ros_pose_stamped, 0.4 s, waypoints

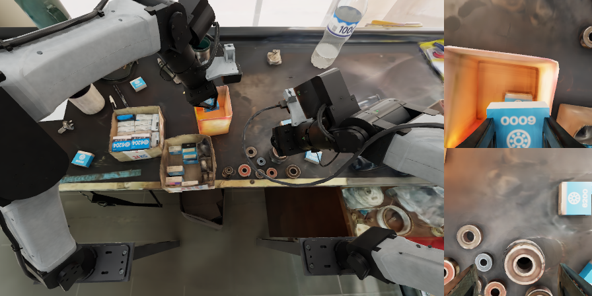R 275 -178 104, 40 14 -90, 26 -96 -3, 62. L 377 12 133, 6 -36 -93, -97 -23 2, 37. Camera 52 -2 548, 41 -3 -91, -2 -100 2
right_pose: {position: {x: 0.2750, y: -0.1777, z: 0.1037}, orientation: {x: -0.968, y: -0.127, z: -0.214, w: 0.045}}
right_gripper: {position: 0.0620}
left_pose: {position: {x: 0.3769, y: 0.0120, z: 0.1327}, orientation: {x: 0.772, y: -0.608, z: 0.139, w: 0.124}}
left_gripper: {position: 0.0370}

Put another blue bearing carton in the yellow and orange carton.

right_pose: {position: {x: 0.2637, y: -0.2324, z: 0.0887}, orientation: {x: -0.974, y: 0.066, z: -0.216, w: -0.012}}
right_gripper: {position: 0.0616}
left_pose: {position: {x: 0.3702, y: -0.0178, z: 0.1287}, orientation: {x: 0.723, y: -0.657, z: 0.159, w: 0.143}}
left_gripper: {position: 0.0330}
